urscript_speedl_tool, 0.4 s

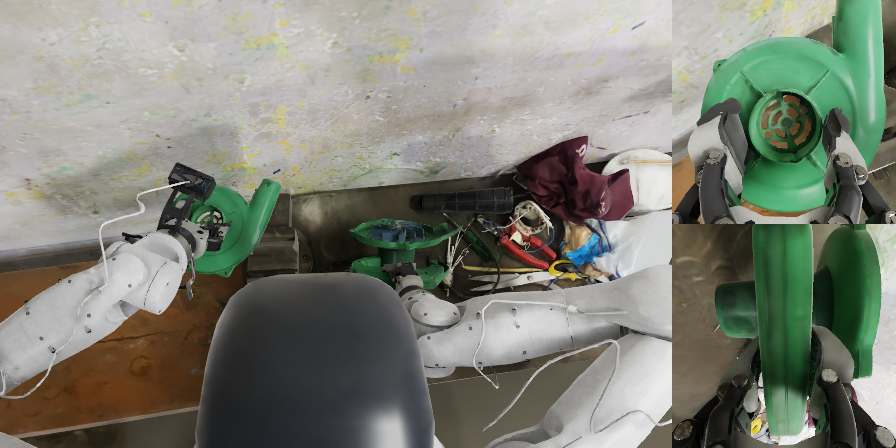R 106 1029 322, -15 76 63, 2 -64 77, 32. L -242 921 395, 17 72 67, 93 11 -36, 63. Camera 1208, -1 92 39, 100 1 0

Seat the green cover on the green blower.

speedl(in_tool([-0.011, -0.026, 0.027, -0.57, 0.28, -0.32]), a=5) # right
rq_move(254) # right
speedl(in_tool([0.032, 0.075, 0.012, -0.07, -0.09, -0.06]), a=5) # left
rq_move(208) # left
